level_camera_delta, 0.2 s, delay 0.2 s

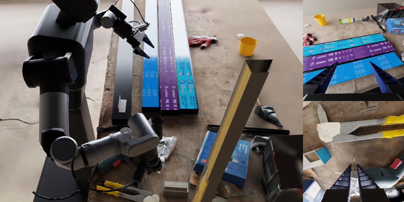R -21 1006 623, 0 100 1, -94 0 35, 19. L -3 869 1296, 79 58 -19, -23 -1 -97, 103. Camera 1044, 0 69 72, 100 0 0

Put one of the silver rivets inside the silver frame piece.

R499528498500500500497
